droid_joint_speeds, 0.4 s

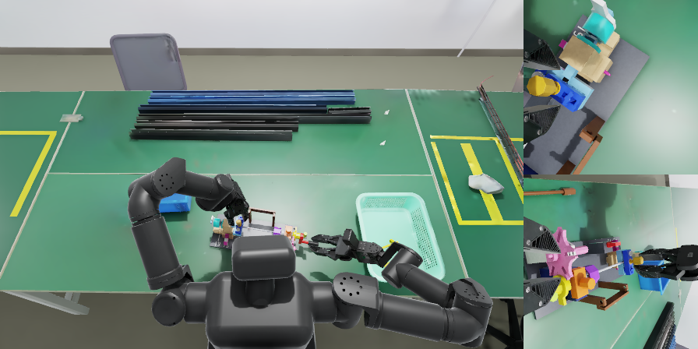R joints -75 -104 118 -128 -44 -14 28, 286 -205 188, 32 81 -50, 93 -36 1, 30. L joints 52 162 33 -113 -157 -2 41, 392 102 152, 1 0 -100, 42 -91 1, 43. Camera -161 -12 1384, 54 1 -84, 1 -100 -1

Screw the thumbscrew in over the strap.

[0.00, 0.00, 0.00, 0.00, 0.00, 0.00, 0.00, 0.71, 0.11, -0.03, 0.33, -0.11, 1.23, -1.21, -0.28, 0.59]
